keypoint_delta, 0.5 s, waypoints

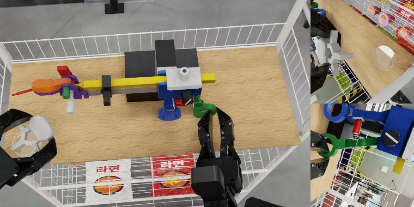R 126 697 308, 3 14 99, 94 -35 3, 8. L -216 638 251, 37 60 71, -69 -33 64, 53. Camera 774, 0 90 43, 100 0 0

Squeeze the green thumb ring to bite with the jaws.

R500500500508497500493503500 L520542549542546440487506488
